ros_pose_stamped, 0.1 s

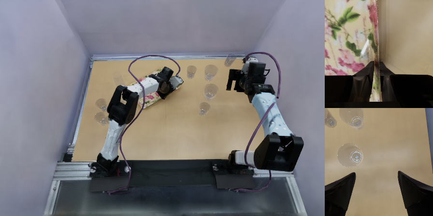R 371 -340 212, 77 -7 -64, -10 -100 0, 82. L 435 27 24, 35 -28 -89, -83 -54 -15, 11. Camera -160 35 948, 48 1 -88, -1 -100 -1
right_pose: {position: {x: 0.3710, y: -0.3404, z: 0.2118}, orientation: {x: 0.903, y: -0.045, z: 0.426, w: 0.019}}
right_gripper: {position: 0.0825}
left_pose: {position: {x: 0.4348, y: 0.0270, z: 0.0235}, orientation: {x: 0.848, y: -0.477, z: 0.228, w: 0.038}}
left_gripper: {position: 0.0110}

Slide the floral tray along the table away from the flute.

right_pose: {position: {x: 0.3711, y: -0.3403, z: 0.2118}, orientation: {x: 0.903, y: -0.045, z: 0.426, w: 0.019}}
right_gripper: {position: 0.0832}
left_pose: {position: {x: 0.3578, y: 0.0101, z: 0.0314}, orientation: {x: 0.829, y: -0.509, z: 0.227, w: 0.054}}
left_gripper: {position: 0.0000}
